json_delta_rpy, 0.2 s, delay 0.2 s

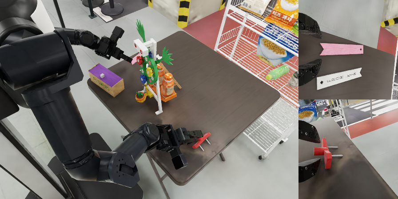R 467 -373 -121, 77 -18 -61, -52 36 -77, 39. L 527 263 -111, 63 12 -77, 20 -98 1, 56. Camera -38 -644 820, 39 49 -78, 78 -63 0

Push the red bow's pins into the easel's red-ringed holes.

{"right": {"position": {"x": 4.0, "y": -0.9, "z": -4.0}, "grip": 0.37}}
